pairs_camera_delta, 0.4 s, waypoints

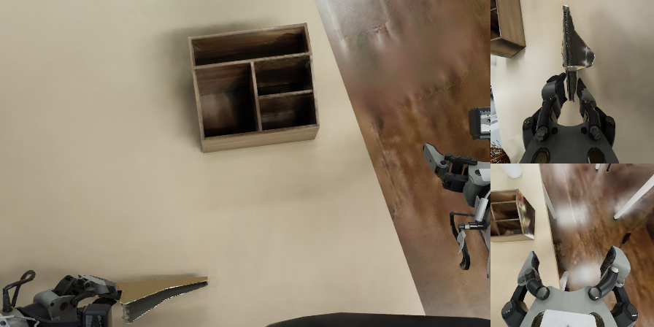R 314 -30 855, -6 -63 78, 100 -7 2, 121. L -216 202 947, 64 -19 75, 0 97 26, 18. Camera 1017, 0 -26 -97

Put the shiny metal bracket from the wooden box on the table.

L: position x=-2 y=+6 z=+9 rotation rx=+0.0 ry=+0.1 rz=+0.1 grip=-18
